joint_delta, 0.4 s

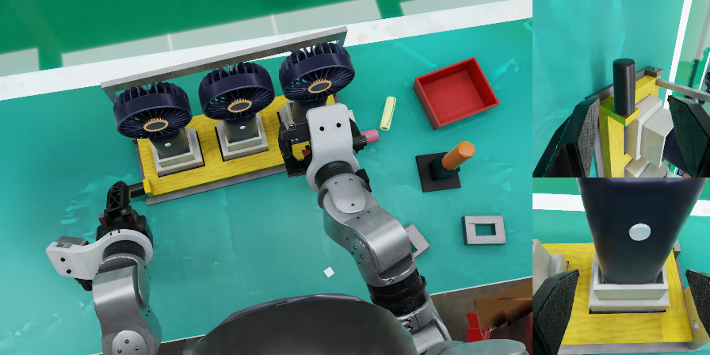R joints -13 0 11 -25 13 55 -21, 331 -87 72, 86 4 -50, 5 -100 0, 74. L joints 8 7 0 -34 -94 -6 55, 268 183 60, 76 7 -64, 64 5 77, 47. Camera 98 16 731, 24 -4 -97, -17 -99 0

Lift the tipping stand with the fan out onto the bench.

R496494518553487469505501 L500500500500500500500501
